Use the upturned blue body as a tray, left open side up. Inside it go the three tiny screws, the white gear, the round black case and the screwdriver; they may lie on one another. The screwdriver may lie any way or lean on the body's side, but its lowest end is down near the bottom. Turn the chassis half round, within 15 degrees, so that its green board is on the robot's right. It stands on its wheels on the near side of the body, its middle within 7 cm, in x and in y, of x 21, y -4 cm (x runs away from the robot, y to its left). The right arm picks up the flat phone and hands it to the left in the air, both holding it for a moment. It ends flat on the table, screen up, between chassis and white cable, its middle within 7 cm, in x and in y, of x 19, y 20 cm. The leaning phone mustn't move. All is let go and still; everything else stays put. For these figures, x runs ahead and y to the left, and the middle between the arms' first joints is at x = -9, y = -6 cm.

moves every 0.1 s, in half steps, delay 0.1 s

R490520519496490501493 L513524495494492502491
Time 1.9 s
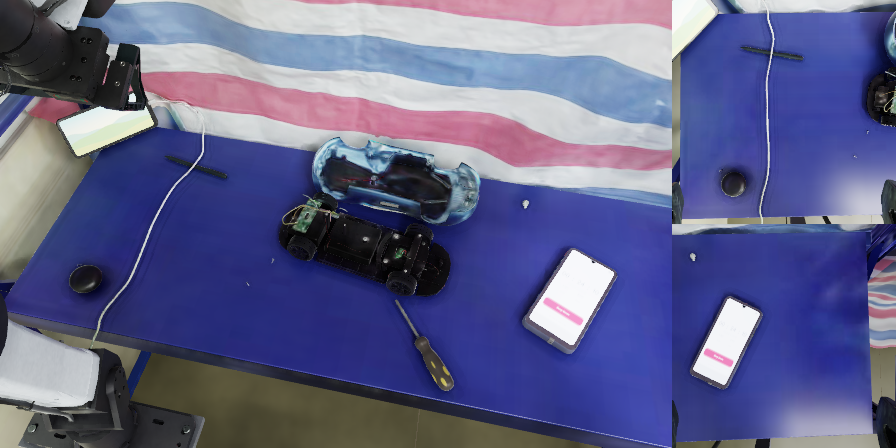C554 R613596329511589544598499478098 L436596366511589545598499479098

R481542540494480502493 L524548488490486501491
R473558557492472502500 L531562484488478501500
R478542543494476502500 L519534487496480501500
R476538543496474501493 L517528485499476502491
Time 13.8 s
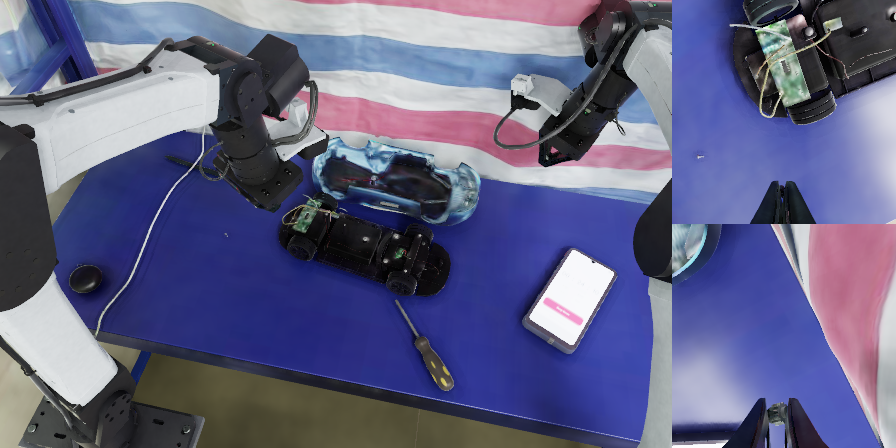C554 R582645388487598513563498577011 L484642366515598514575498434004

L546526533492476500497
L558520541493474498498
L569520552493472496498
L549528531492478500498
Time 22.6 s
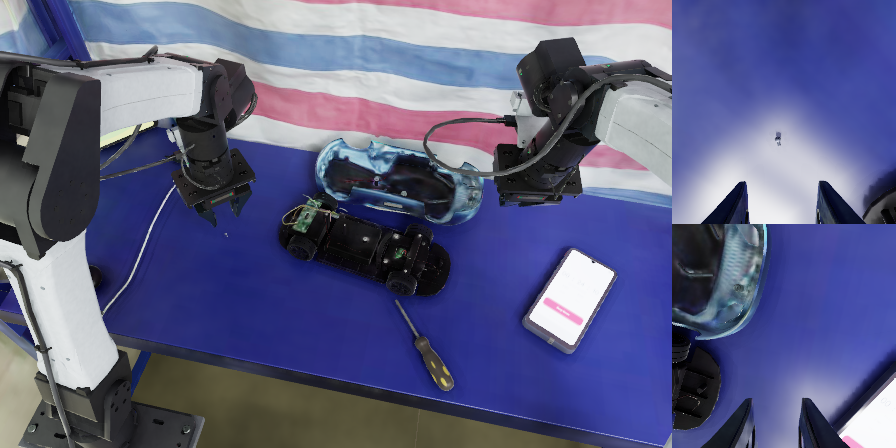C554 R565642365495597524600505500025 L460661372500600499585501552035

R556490446500484500500
R542488462502486501500
R541490460502484501500
R544492455501484502500
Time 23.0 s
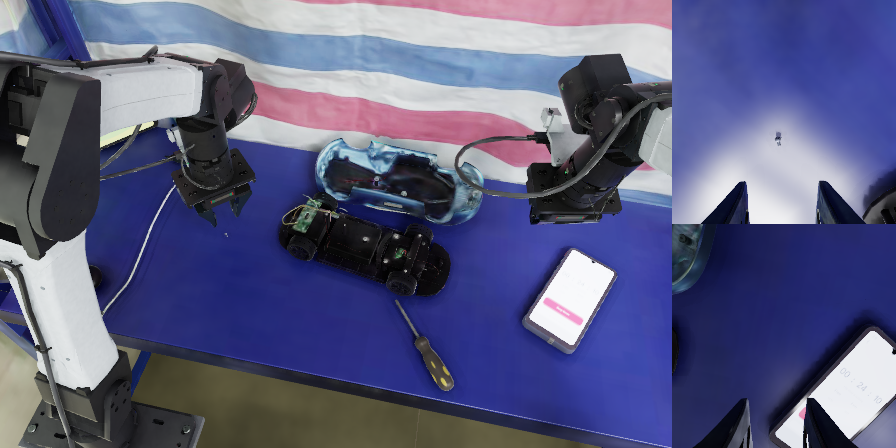C554 R575642357497597524600502503028 L460661372500600499585501552035

R552494447500484500500
R539490459501486502500
R530492463501484502500
R524496467499486502500
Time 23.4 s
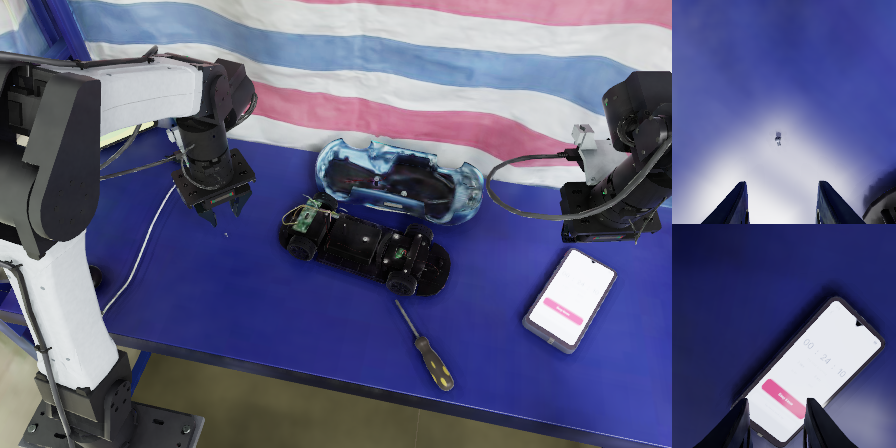C554 R584641349499597524600500506028 L460661372500600499585501552035

R522498467499486502500
R518496473499488504500
R512494476499488504500
R509496479500490506500
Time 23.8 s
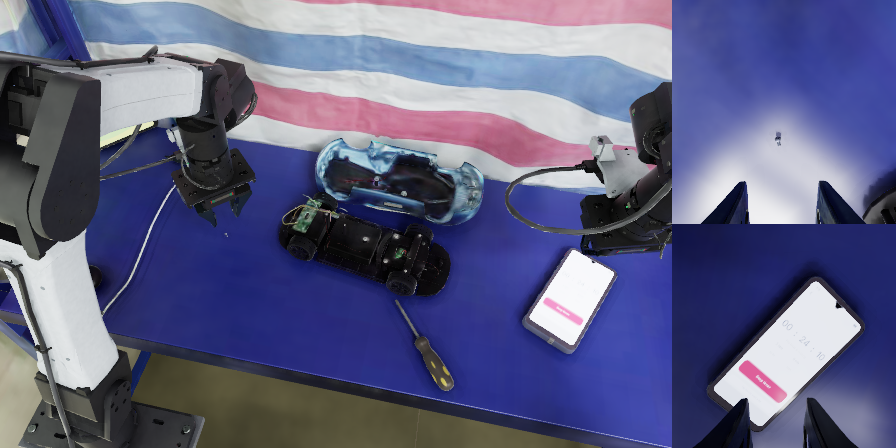C554 R589641345500597523600498509028 L460661372500600499585501552035

R506496482500490506500
R506496482500490506500
R504496484500490506500
R504496482500492506500
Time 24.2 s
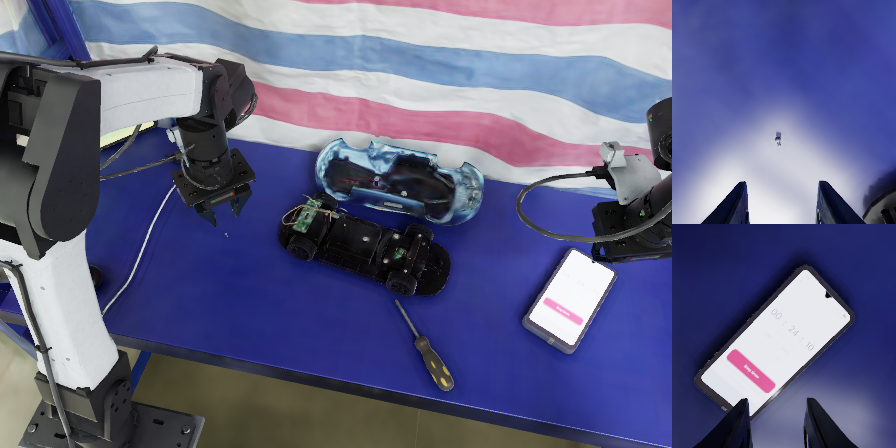C554 R592641343500597523599497511028 L460661372500600499585501552035

R500496485500492506500
R496496491500492506500
R492496494500494506500
R493498496498494507500
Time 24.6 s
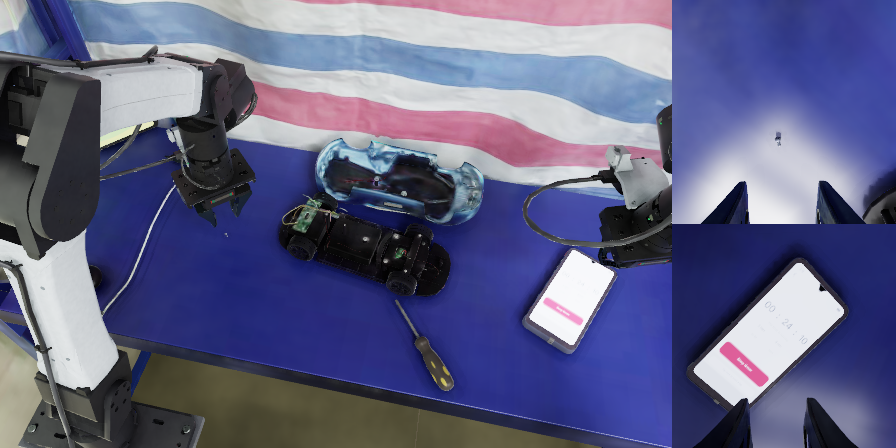C554 R593641342500597523599497512028 L460661372500600499585501552035

R493498496498494509500
R493498496500494508500
R492496500502496506500
R494496500
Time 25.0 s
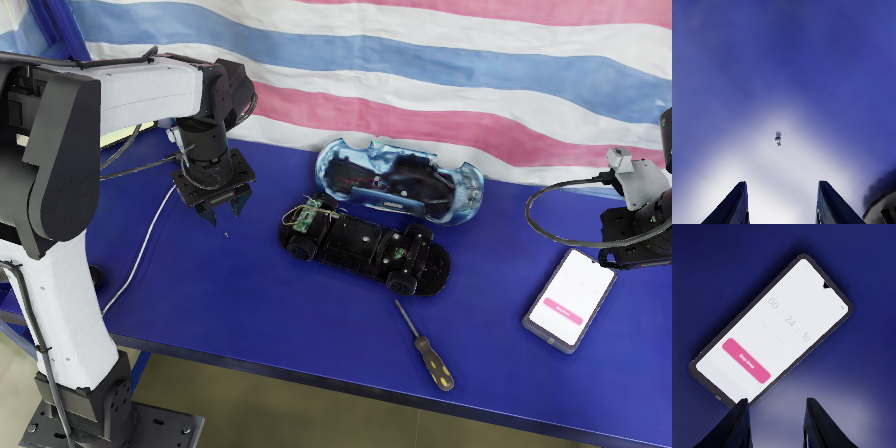C554 R592641341498597522599499513028 L460661372500600499585501552035

R496498499
hold
hold
hold
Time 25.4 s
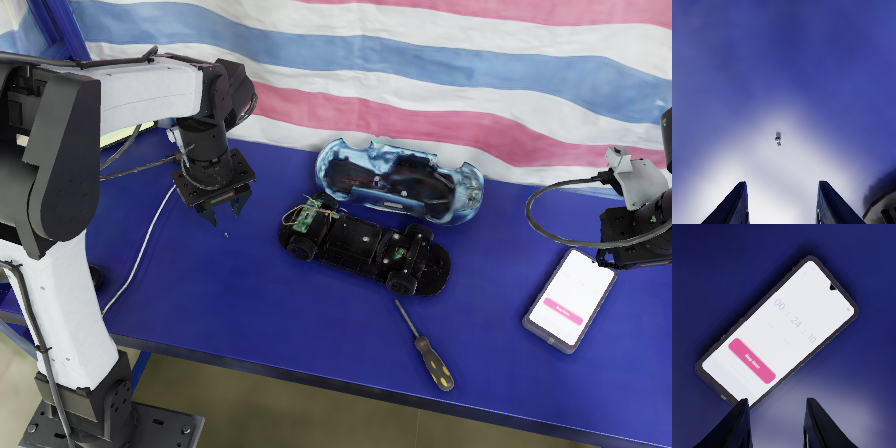C554 R592641341497597523599500514028 L460661372500600499585501552035

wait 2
L497518503
L493532504
L488540501
L491534496
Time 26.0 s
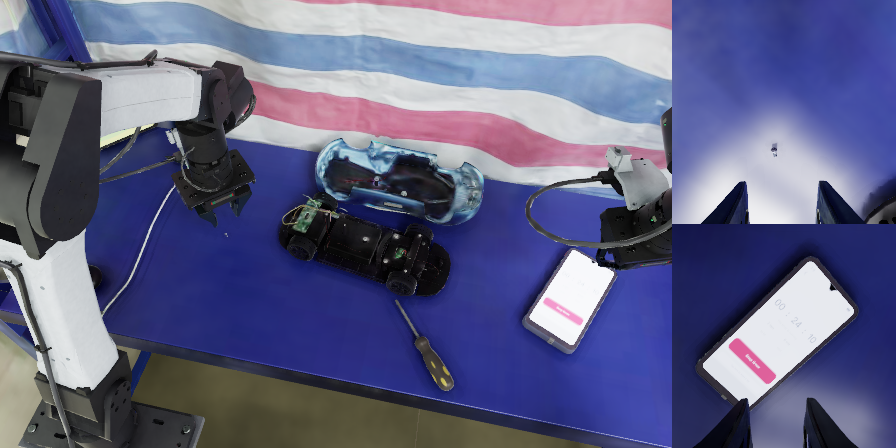C554 R592641341497597523599500514028 L459662373500600501585499553035

L495534495492502502500
L498536494492504502500
L498540494492504502500
L496544491491504504500
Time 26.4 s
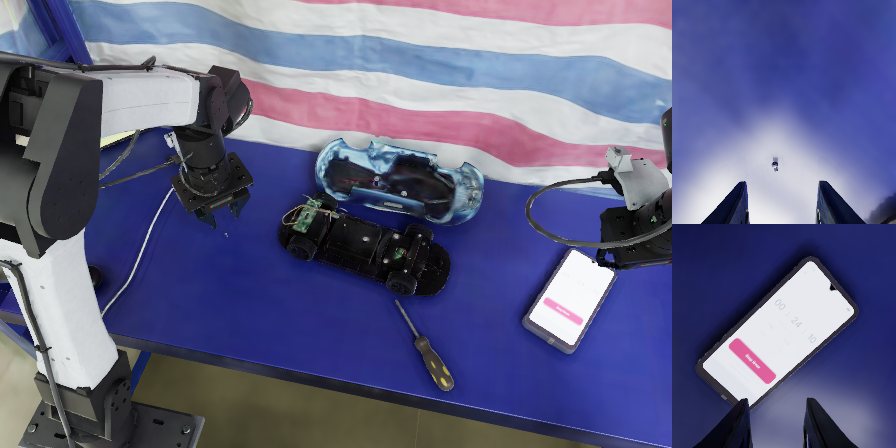C554 R592641341497597523599500514028 L459665373501600503585498553035

L496540491491502504500
L496538491491502504500
L498538492492502502500
L498536492490502503500
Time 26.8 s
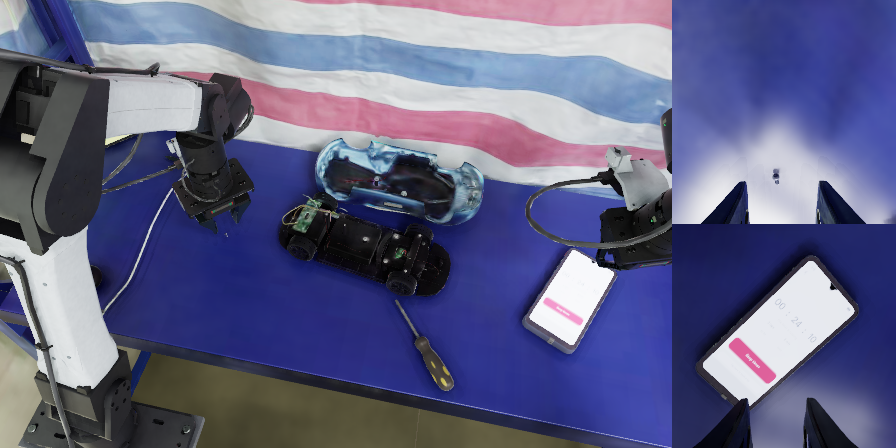C554 R592641341497597523599500514028 L459668373501600503585498553035

L497532490490502503500
L497528490490502503500
L497524490492502502500
L498524492492502502500
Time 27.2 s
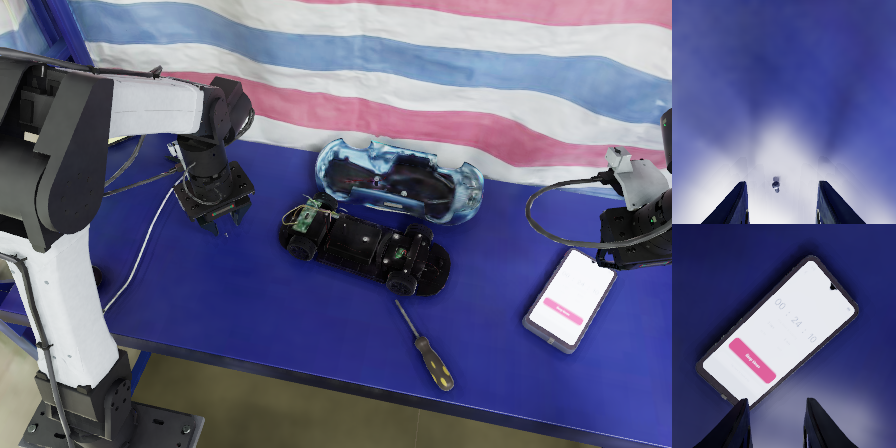C554 R592641341497597523599500514028 L459669373501600502585498553035

L498524492492502502500
L498520494495502503500
L499512496
L499504498
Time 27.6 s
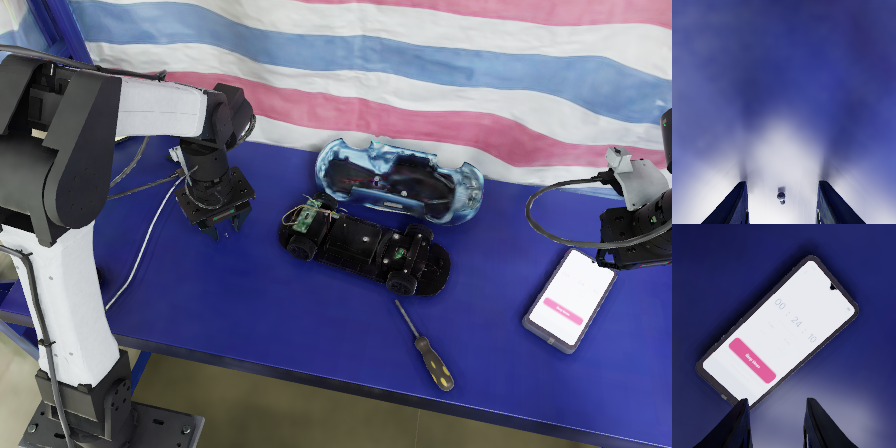C554 R592641341497597523599500514028 L459671372500600499585501553035

hold
hold
L500502500498502501466
L500500500498502501466
